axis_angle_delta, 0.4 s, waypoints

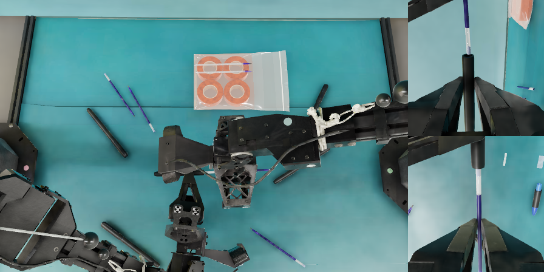R -18 -43 113, 1 0 -100, 100 4 1, 2. L -30 32 103, 99 -11 1, 1 4 -100, 9. Camera -167 7 801, 30 0 -95, 1 -100 0

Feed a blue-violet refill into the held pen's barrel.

right position: -0.1 0.6 0.0; rotation: 1.00 0.01 0.00 1.8; gripper: 0.0
left position: 0.0 0.0 -0.1; rotation: 0.98 -0.18 -0.01 0.2; gripper: 0.0
